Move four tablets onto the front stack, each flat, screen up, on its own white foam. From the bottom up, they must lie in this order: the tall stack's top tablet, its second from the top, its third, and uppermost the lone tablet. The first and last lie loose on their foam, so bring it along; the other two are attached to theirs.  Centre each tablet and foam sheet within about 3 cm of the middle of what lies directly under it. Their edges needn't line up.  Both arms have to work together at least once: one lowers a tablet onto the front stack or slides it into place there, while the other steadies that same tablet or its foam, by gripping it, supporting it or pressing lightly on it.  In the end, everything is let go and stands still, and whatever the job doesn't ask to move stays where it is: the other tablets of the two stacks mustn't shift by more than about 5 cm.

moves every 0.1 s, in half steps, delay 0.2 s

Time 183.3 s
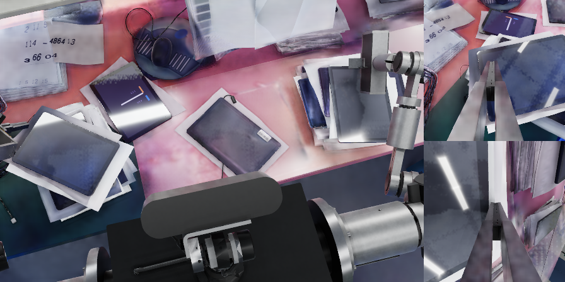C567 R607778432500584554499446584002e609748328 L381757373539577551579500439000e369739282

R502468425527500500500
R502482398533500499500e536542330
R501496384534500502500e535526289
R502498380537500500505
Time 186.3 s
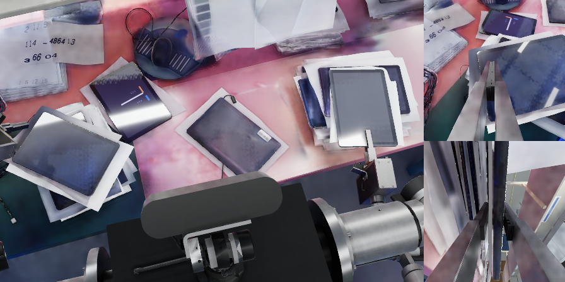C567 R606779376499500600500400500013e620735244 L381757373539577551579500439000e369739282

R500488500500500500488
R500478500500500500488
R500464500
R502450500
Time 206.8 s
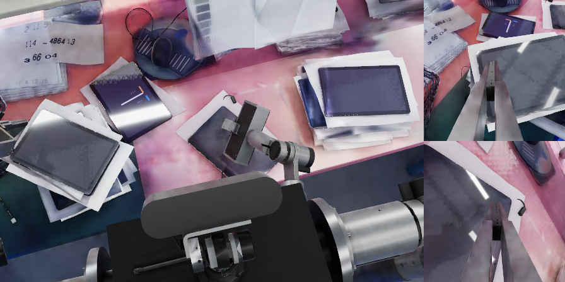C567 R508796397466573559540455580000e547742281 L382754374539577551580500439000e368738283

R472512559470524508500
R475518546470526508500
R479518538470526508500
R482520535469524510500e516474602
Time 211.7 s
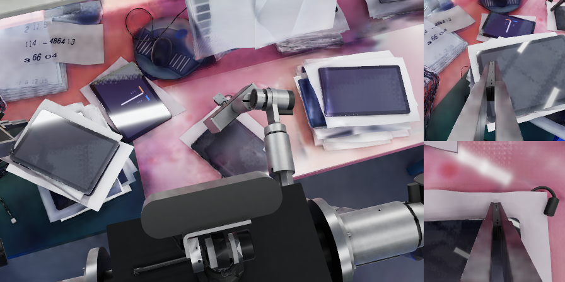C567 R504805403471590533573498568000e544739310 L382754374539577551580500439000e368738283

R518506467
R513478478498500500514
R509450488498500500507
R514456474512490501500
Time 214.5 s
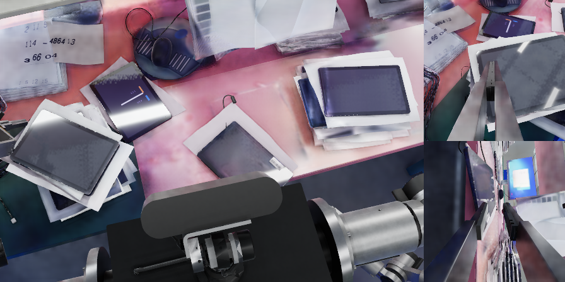C567 R554796333428510569497401510024e647732265 L382754374539577551580500439000e368738283

R491554504510498508500
R493532505505500505500
R495506503
hold
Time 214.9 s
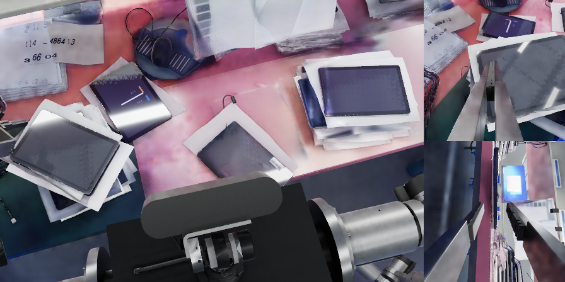C567 R555805333427500569500400500030e638740267 L382754374539577551580500439000e368738283

hold
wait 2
R477502491500508500495
R455504482500518500495
R436506475500526500489
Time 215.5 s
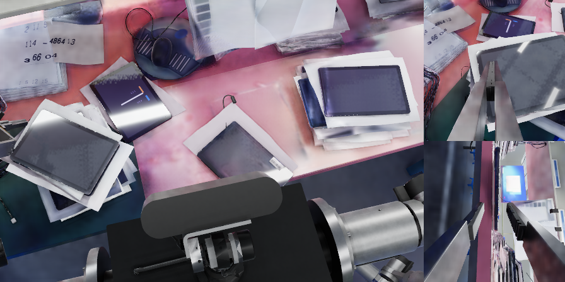C567 R554805333428499570500400499029e635742266 L382754374539577551580500439000e368738283

R424508473500530500490
R439504497498518502494
R460500524497506503500
R480500534
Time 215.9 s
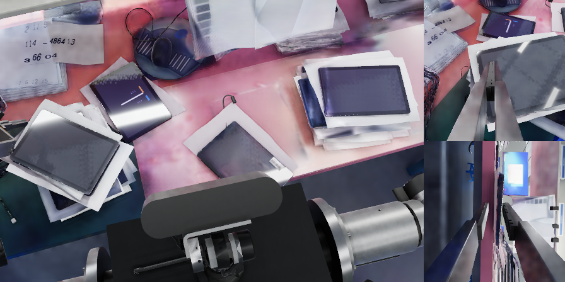C567 R540806328441500581500400499018e621746257 L382754374539577551580500439000e368738283

R484498533
R486500534
R486500536
R486500536
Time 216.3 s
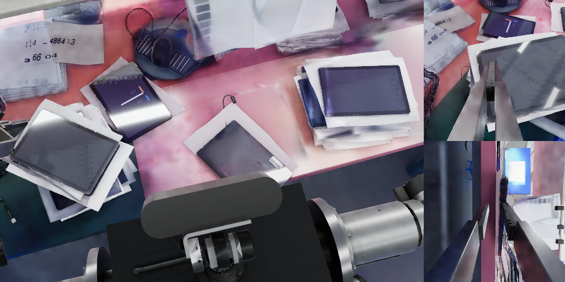C567 R536807334443500582500400500017e617748259 L382754374539577551580500439000e368738283

R488500534
R494500519
R499498506
hold
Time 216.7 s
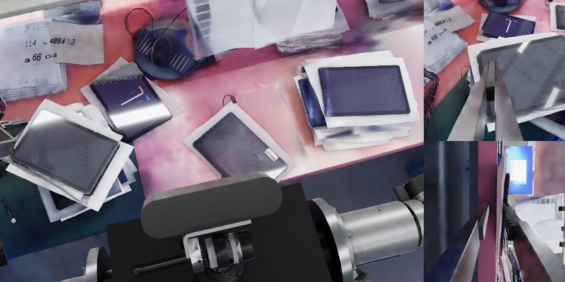C567 R533807341443500582500400500017e616749262 L382754374539577551580500439000e368738283

Re493500492
Re493500492
hold
hold
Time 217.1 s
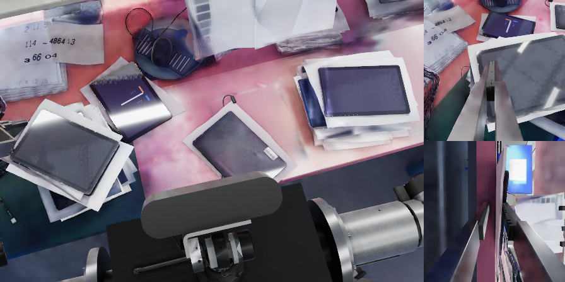C567 R533807342443500582500400500017e615749262 L382754374539577551580500439000e368738283

hold
hold
hold
hold
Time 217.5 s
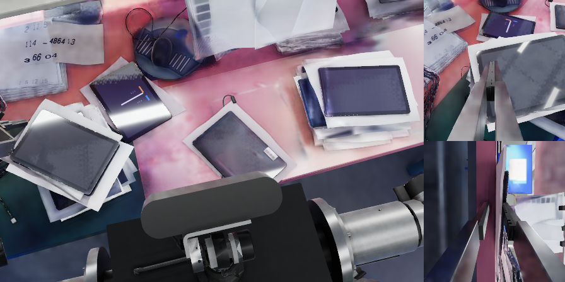C567 R533807342443500582500400500017e615749262 L382754374539577551580500439000e368738283

R500498498500500500484
R500494498500500500484
R500496498500500500494
hold
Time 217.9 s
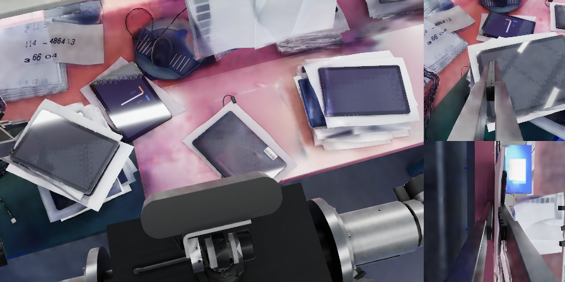C567 R533806342443500582500400500004e615749261 L382754374539577551580500439000e368738283

R505498489
R508496481
R513498470
R515500462
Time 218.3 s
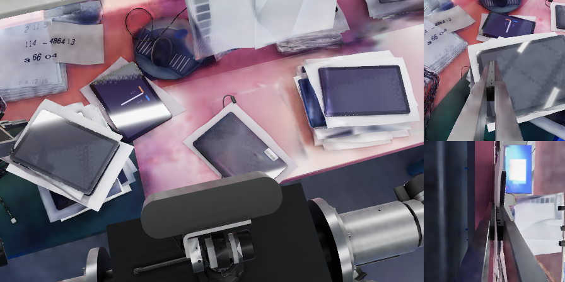C567 R534806341443500582500400500002e616749260 L382754374539577551580500439000e368738283

R515500462
R514498464
R510498474
R506500483
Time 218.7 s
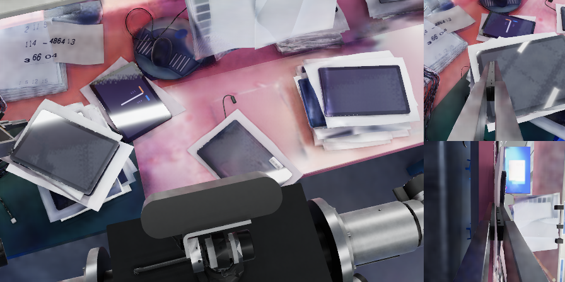C567 R537806333443500582500400500002e617747257 L382754374539577551580500439000e368738283

R504498493500500500527
R500496498500500500527
R500498498500500500518
R500500498500500500505
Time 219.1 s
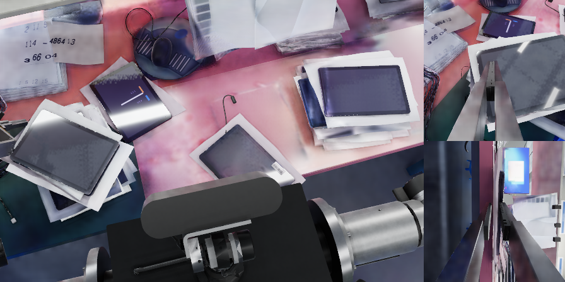C567 R538805330443500582501400500024e617746256 L382754374539577551580500439000e368738283

hold
hold
R506498518500496500500
R511498535500492500500
R514500548500490498500
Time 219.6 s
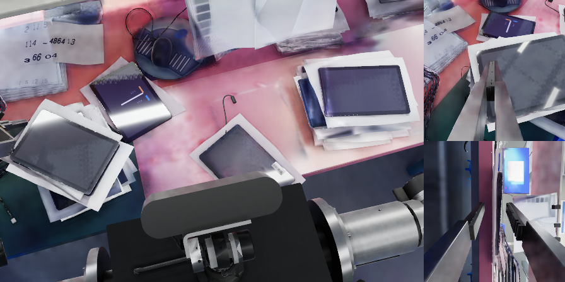C567 R538805331443500582501400500028e618746256 L382754374539577551580500439000e368738283

R515498554500488498500
R499498549502492500500
R481500539
R485500519500500500472
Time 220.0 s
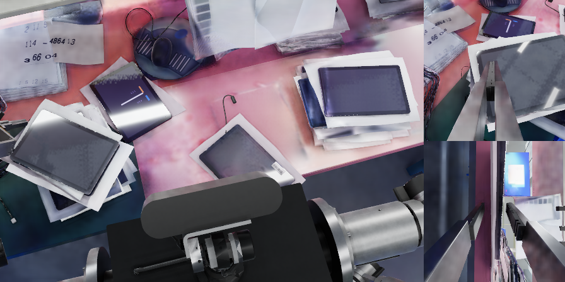C567 R540805341437500578500400500028e625746263 L382754374539577551580500439000e368738283

R497498503500500500472
R500498500500500500482
R500496500500500500489
R500488500500500500489
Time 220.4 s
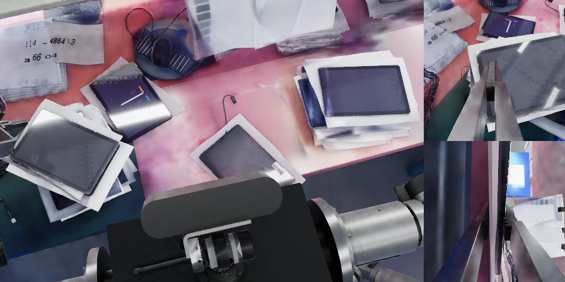C567 R538805345436500577500400500012e624748265 L382754374539577551580500439000e368738283

R500480500500500500489
R500464500
R500450500
R502472498
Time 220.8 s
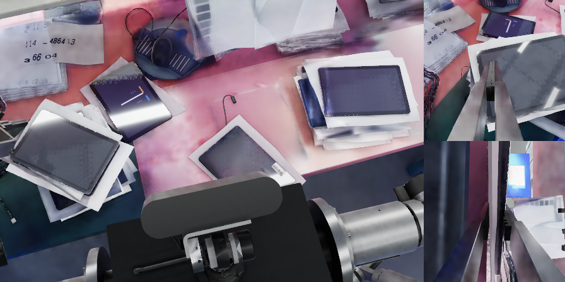C567 R538802344436501577500400501012e626746264 L382754374539577551580500439000e368738283

R502492500
hold
hold
hold
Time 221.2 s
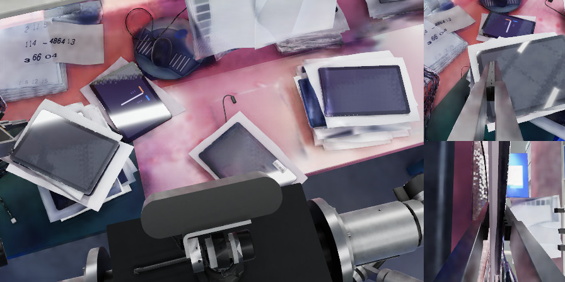C567 R538798344436501577500400501012e629743262 L382754374539577551580500439000e368738283

hold
R492476500
R484456500
R474428498500496500490
R468406497
R462398498500496500490
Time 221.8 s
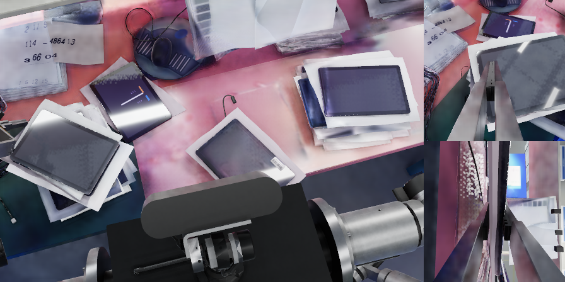C567 R535790344436501576500400501012e631741260 L382754374539577551580500439000e368738283

R453394498500494500490
R432406501500492500490
R411424503498490500490
R394452507498488500490
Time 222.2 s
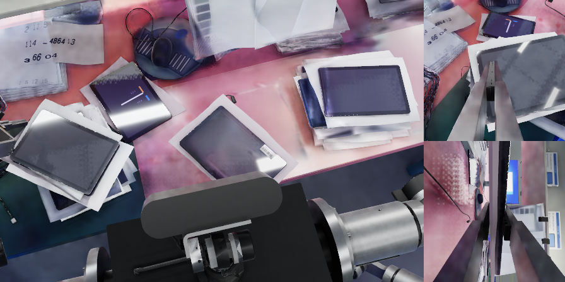C567 R523766344432501573499400501012e632739256 L382754374539577551580500439000e368738283

R383474509500486500490
R379484510500486500490
R379490510500486500490
R379492510500486500490
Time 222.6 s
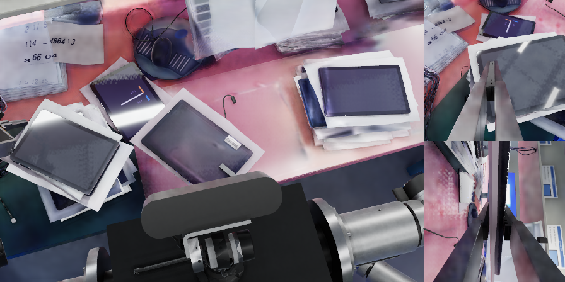C567 R502760345426502567498400502012e622746260 L382754374539577551580500439000e368738283

R377492509500486500490
R377490509500486500490
R377490509500486500490
R379490512500484500490
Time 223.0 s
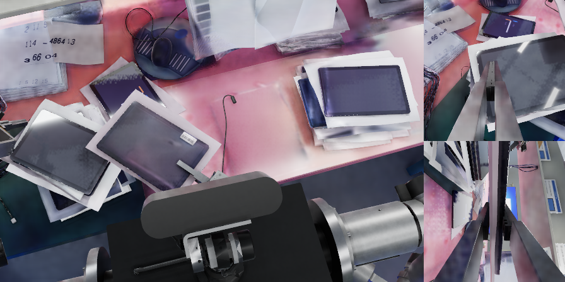C567 R472759348418504558497400502012e601755273 L382754374539577551580500439000e368738283

R377490511500484500490
R378494514498486498490 L502500500
R377492518497488495490
R387496522495490493490
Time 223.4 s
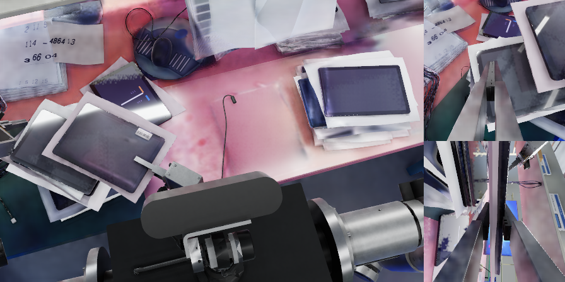C567 R449759350413505549495400502012e584758286 L382754374539577551580500439000e368738283

R392494523496492491490 L500500502
R414494518495494493490 L502510502
R437494515497496495490e449474552 L502520500
R470496508e478486536 L500512498
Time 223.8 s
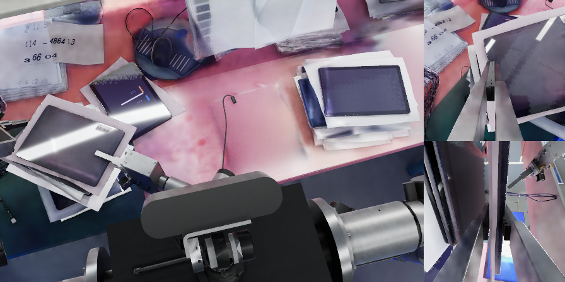C567 R426760355411512543489401505012e564754298 L382754374539577551580500439000e368738283

R493494503
hold
hold
hold
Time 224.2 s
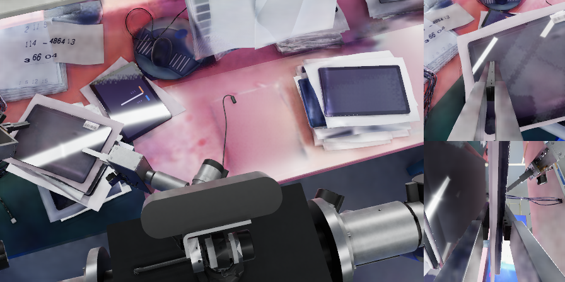C567 R420759356410514542487401506012e559751304 L382756374539577551579500439000e369739282

R497506497498500498490 L500522500
R495512497497500493490 L500544500
R496512499497498493490 L500548500
R498510502497500495490 L500544500
R500514500500500500490 L500530500
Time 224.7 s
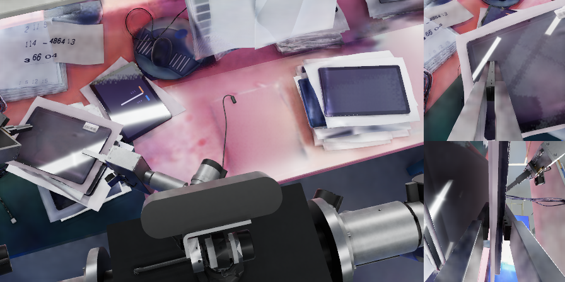C567 R419761356411518541484402507012e558751304 L382762374539577551579500439000e370741280

R500516498503500505490 L500518500
R504520499505500507490 L500510500
R504522499504500509490 L500506498
R502520498504500509490 L500506498
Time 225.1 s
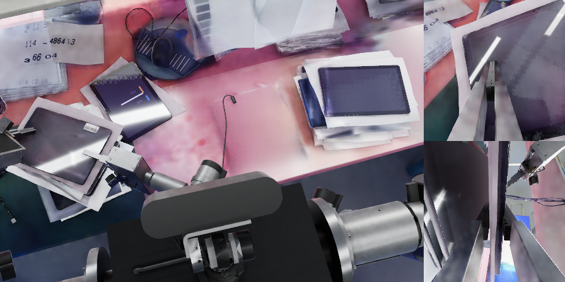C567 R419763356410516542486401507012e558750305 L382767374539576551580500439000e372743278

R502520498504500509490 L500504500
R502514498503500507509 L498504500
R500510498
R500506498500500500514
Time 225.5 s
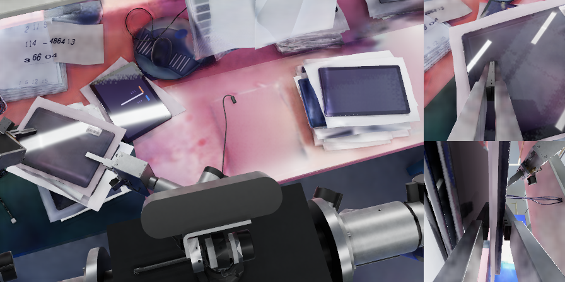C567 R420767356410508542493400503012e559751305 L382768374539576552580500439000e372743278

R502502498500500500511 L500504500
R509502496
R514504493
R530504486
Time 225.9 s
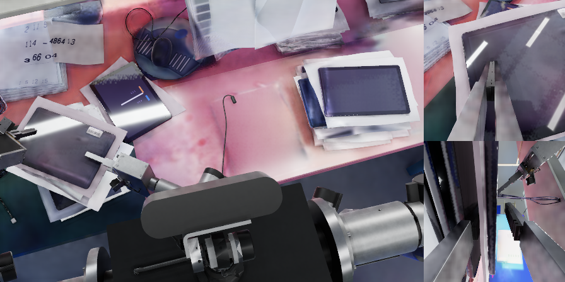C567 R420767356409507542494400503025e560751305 L382768374539576552580500439000e372743278

R543502481
R554506477
R559508474
R554508477
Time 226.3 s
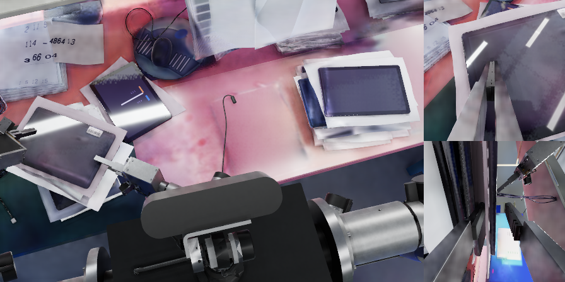C567 R427767352409506542494400503025e567754302 L382768374539576552580500439000e372743278

R546506479
R536500484 L500490500
R529496488 L500482500
R536486485500500500517 L493470492500498498516
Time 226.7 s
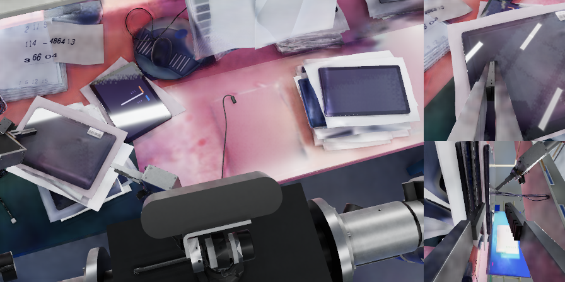C567 R438766347409506542495400502025e578758296 L382768374539577551580500439000e372743278

R546478479500500500517 L487462485500500498516
R548478478500500498526 L481450475500500500538
R548478478500500498518 L476440470500500500528
R527490488500500498509 L479448475500500500534
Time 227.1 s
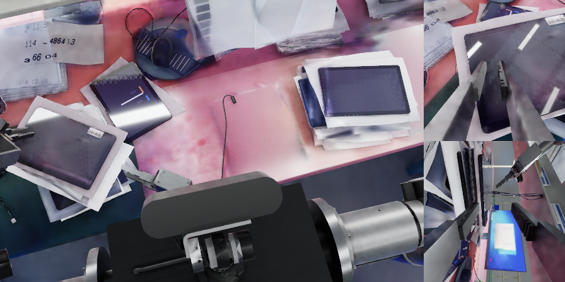C567 R446762343409505542495400502047e585759293 L380762371539577551580499439020e370741278

R507504497 L484458482500500500521
R500504500 L494478490502500500508
L498494498
hold
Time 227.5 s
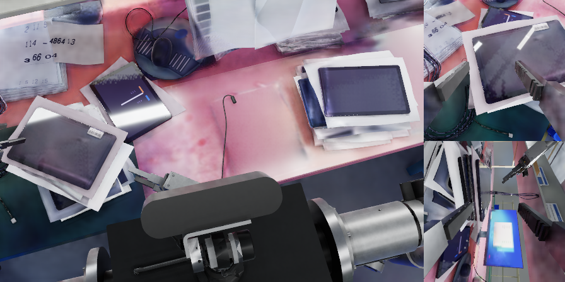C567 R451759341409506542495400502060e590759289 L376753366539577551580499439059e365738279

hold
hold
hold
hold
